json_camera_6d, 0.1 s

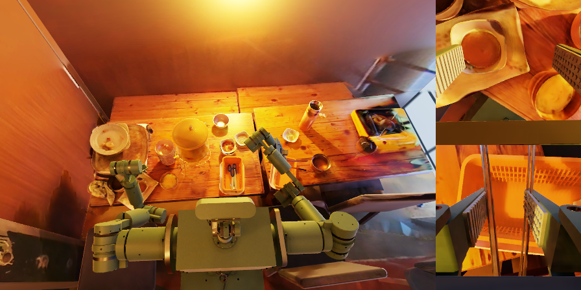R 390 107 1384, 50 50 71, -14 86 -50, 35. L -433 179 1308, -2 24 97, 73 -66 18, 85. Camera 1366, -1 -49 -87
{"right": {"position": [0.390, 0.107, 1.384], "rotation": [0.857, -0.146, -0.494, -0.141, 0.856, -0.497], "gripper": 0.035}, "left": {"position": [-0.433, 0.179, 1.308], "rotation": [-0.681, -0.714, 0.162, 0.732, -0.656, 0.183], "gripper": 0.085}}

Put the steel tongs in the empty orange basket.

{"right": {"position": [0.390, 0.113, 1.392], "rotation": [0.856, -0.145, -0.496, -0.142, 0.857, -0.496], "gripper": 0.029}, "left": {"position": [-0.433, 0.179, 1.308], "rotation": [-0.681, -0.714, 0.162, 0.732, -0.656, 0.183], "gripper": 0.085}}
